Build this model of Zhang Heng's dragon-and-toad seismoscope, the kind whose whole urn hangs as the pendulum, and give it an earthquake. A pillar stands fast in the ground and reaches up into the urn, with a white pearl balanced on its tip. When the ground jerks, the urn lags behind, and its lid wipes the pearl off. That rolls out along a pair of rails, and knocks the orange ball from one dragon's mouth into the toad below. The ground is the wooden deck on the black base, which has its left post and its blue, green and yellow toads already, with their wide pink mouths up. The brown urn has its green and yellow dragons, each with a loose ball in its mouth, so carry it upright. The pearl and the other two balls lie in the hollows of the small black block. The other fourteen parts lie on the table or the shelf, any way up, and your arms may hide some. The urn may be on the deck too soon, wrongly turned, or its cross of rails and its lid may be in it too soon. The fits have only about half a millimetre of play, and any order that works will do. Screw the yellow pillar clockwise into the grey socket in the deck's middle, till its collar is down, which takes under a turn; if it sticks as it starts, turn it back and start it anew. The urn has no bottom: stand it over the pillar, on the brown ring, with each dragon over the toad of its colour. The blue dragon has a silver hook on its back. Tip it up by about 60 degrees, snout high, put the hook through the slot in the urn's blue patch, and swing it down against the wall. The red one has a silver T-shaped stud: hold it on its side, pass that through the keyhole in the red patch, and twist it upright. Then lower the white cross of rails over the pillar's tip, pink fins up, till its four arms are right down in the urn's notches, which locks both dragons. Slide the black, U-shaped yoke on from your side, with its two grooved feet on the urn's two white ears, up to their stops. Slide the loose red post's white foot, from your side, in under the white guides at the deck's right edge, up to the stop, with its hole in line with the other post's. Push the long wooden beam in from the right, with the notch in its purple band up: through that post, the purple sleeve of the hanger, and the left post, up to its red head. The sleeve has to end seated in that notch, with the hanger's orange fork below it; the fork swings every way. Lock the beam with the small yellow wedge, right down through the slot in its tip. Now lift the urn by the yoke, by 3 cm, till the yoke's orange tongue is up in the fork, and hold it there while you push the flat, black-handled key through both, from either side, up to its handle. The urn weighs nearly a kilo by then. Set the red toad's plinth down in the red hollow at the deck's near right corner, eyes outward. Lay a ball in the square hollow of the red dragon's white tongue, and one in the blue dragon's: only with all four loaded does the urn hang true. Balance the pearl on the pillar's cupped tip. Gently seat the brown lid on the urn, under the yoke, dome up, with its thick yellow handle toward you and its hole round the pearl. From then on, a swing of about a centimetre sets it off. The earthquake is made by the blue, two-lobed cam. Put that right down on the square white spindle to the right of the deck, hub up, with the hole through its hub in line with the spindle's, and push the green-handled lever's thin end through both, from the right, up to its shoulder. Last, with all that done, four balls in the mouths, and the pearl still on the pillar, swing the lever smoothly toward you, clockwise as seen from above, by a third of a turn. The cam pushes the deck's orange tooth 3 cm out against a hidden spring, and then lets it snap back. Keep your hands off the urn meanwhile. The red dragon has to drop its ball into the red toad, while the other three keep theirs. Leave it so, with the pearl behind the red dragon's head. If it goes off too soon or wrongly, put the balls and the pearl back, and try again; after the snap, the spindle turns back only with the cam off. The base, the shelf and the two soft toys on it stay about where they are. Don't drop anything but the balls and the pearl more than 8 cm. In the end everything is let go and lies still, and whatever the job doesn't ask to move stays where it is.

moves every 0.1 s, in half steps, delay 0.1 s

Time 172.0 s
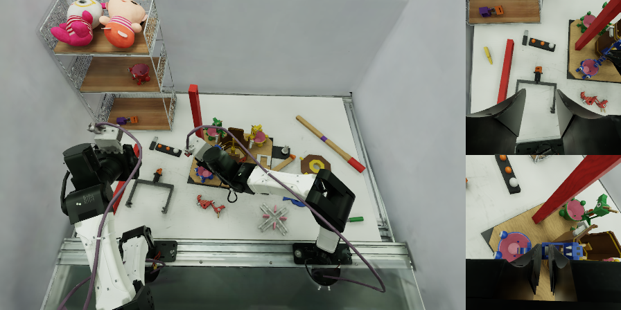C559 R486702374452545575563458566010 L430670348512551585599491492045

R512502503
R507508498
R502506499
R490502491
R487500488
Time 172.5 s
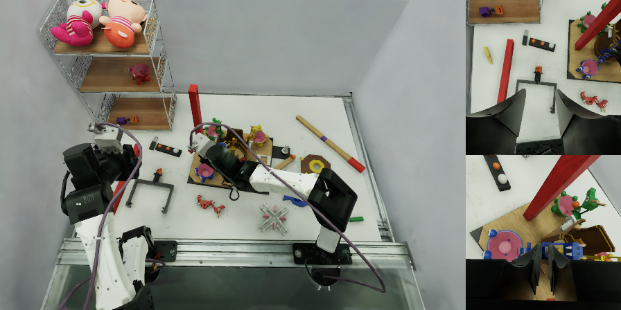C559 R489703375456546577565457563010 L430670348512551585599491492045

R486500490
R490500493
R491500493
R491500495
R491500495
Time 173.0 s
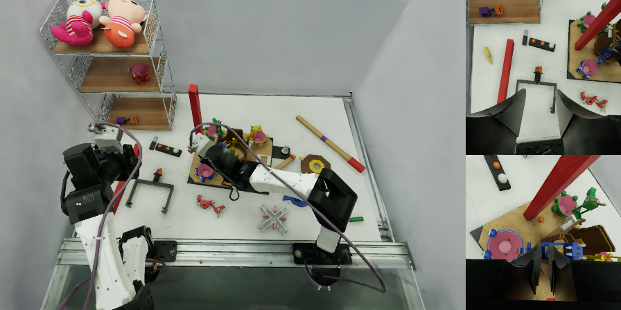C559 R489703375456546577565457563010 L430670348512551585599491492045

R491500495
R491500495
R492500498
R496500501
hold
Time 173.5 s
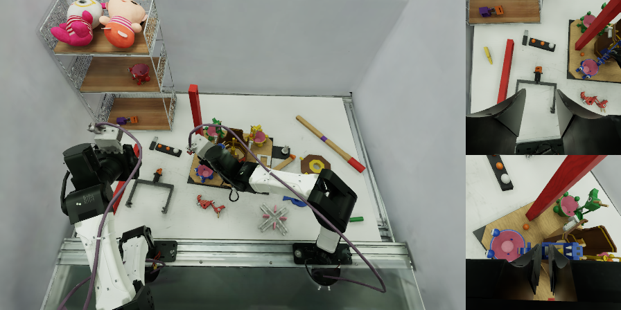C559 R488703374455546577564457564010 L430670348512551585599491492045

hold
hold
hold
hold
hold
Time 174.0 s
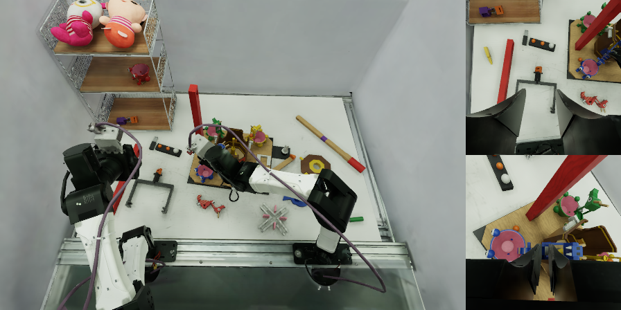C559 R488703374455546577564457564010 L430670348512551585599491492045

hold
hold
hold
hold
hold
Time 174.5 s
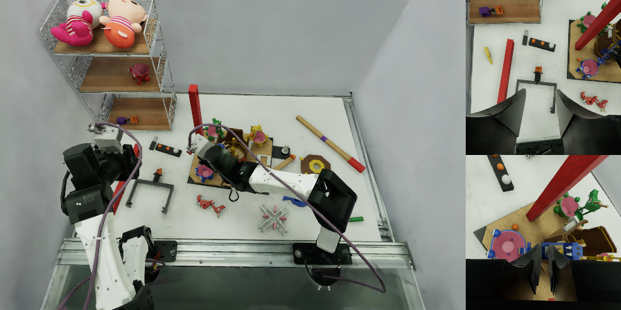C559 R488703374455546576564457564010 L430670348512551585599491492045

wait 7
R500498500499502502491
R498498499
R496496501498506501491
R496496501498506501491
R497498503498506501491
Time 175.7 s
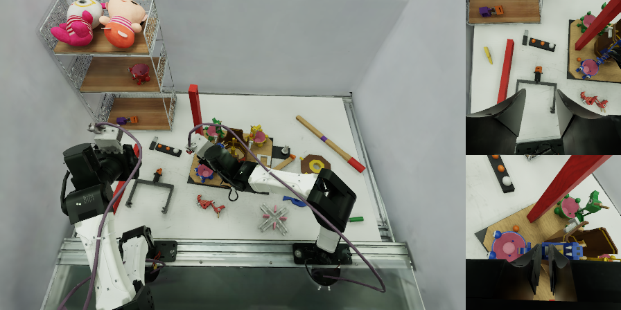C559 R486701375454545577565459564010 L430670348512551585599491492045

R504506499
R507508498
R507508498
R507508498
R507508498
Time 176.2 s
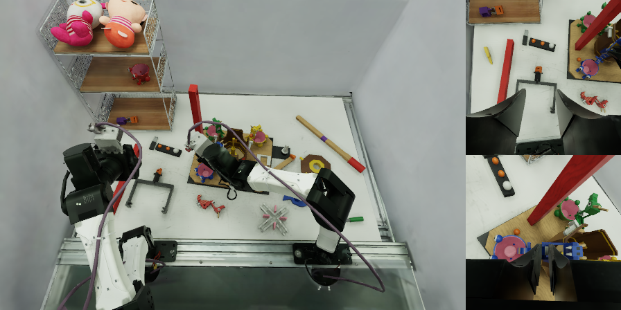C559 R486701375455545577566460563010 L430670348512551585599491492045

R505506497
R505504497
hold
hold
hold
